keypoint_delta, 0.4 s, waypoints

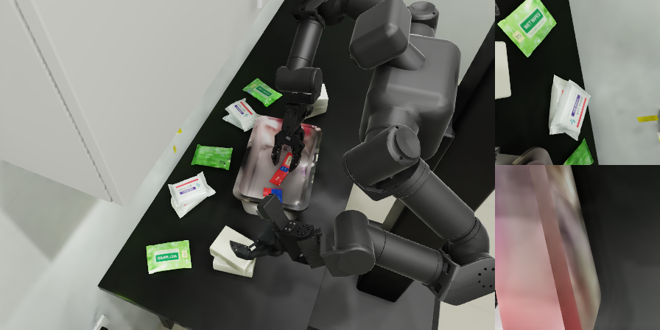R 140 1151 855, -12 97 -21, 87 0 -49, 49. L -9 961 512, -64 59 50, 62 0 79, 108. Camera 1167, 1 80 60, 100 -1 0

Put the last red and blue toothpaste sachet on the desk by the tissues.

R499488501531501482469501517 L499494499508506498499497506
